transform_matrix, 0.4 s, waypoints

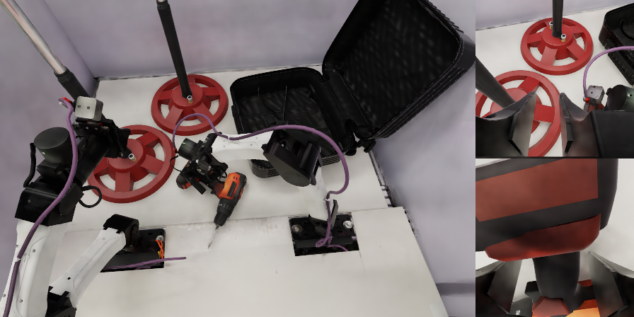R 187 54 21, 17 22 -96, 72 -69 -3, 79. L 214 250 329, 94 -24 -22, -25 -97 0, 29. Camera -200 -33 870, 49 -2 -87, -7 -100 -2
right matrix: 0.669 0.724 0.169 0.187 0.691 -0.689 0.217 0.054 0.274 -0.028 -0.961 0.021; gripper: 0.079
left matrix: 0.218 -0.250 0.943 0.214 -0.054 -0.968 -0.244 0.250 0.974 0.002 -0.225 0.329; gripper: 0.029

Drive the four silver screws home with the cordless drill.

right matrix: 0.645 0.660 0.385 0.185 0.589 -0.751 0.299 -0.013 0.486 0.034 -0.873 0.124; gripper: 0.080
left matrix: 0.545 0.011 0.839 0.203 0.150 -0.985 -0.084 0.182 0.825 0.172 -0.538 0.247; gripper: 0.070
